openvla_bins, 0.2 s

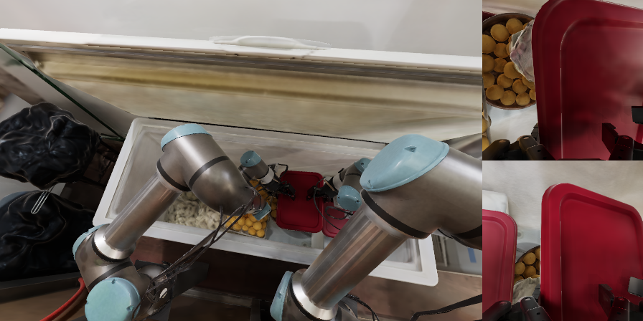R 338 183 995, -32 51 80, -94 -27 -21, 69. L 216 181 1029, 60 62 51, 72 -14 -68, 75. Camera 1456, -7 -37 -92

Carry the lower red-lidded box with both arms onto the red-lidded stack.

137 129 126 128 128 128 100 137 129 126 128 128 128 105
